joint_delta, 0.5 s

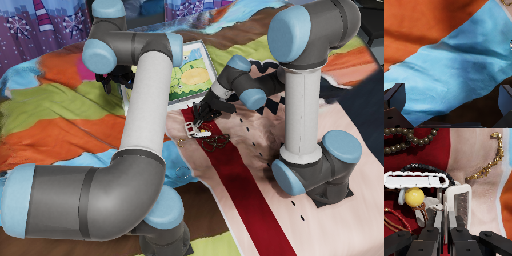R joints -175 -72 135 -158 -59 194, 401 17 32, 2 52 -86, 13 85 51, 3. L joints -203 -117 115 -89 -89 17, 334 284 325, 1 1 -100, -64 -77 -2, 85. Camera -489 377 1104, 61 -23 -76, -35 -94 0

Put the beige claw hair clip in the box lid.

R529479468533496538497
